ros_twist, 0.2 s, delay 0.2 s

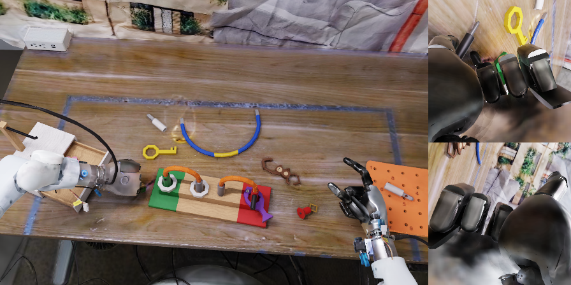R 475 -298 170, 53 83 20, -83 45 33, 94, tips -13 -112 245, -14 -225 244, 9 -146 145, 33 -145 138, 48 -147 128. L 487 247 10, 48 10 -87, 20 -98 0, 24, tips -36 152 231, -35 184 230, -13 155 133, 7 158 128, 24 168 121. Camera -8 -32 1105, 51 4 -86, 8 -100 0

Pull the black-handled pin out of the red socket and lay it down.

right_twist: {linear: {x: -0.015, y: 0.048, z: -0.001}, angular: {x: -0.55, y: -0.34, z: 0.30}}
right_gripper: {position: 0.079}
right_thumb: {thumb_x: 0.006, thumb_y: -0.015, thumb_z: 0.002}
right_index: {index_x: 0.007, index_y: 0.022, index_z: 0.005}
right_middle: {middle_x: 0.000, middle_y: 0.000, middle_z: 0.000}
right_ring: {ring_x: 0.000, ring_y: 0.000, ring_z: 0.000}
right_little: {little_x: 0.000, little_y: 0.000, little_z: 0.000}
left_twist: {linear: {x: -0.057, y: 0.035, z: 0.084}, angular: {x: -0.01, y: 0.00, z: 0.00}}
left_gripper: {position: 0.029}
left_thumb: {thumb_x: 0.000, thumb_y: 0.000, thumb_z: 0.000}
left_index: {index_x: 0.000, index_y: 0.000, index_z: 0.000}
left_middle: {middle_x: 0.000, middle_y: 0.000, middle_z: 0.000}
left_ring: {ring_x: 0.000, ring_y: 0.000, ring_z: 0.000}
left_little: {little_x: 0.000, little_y: 0.000, little_z: 0.000}
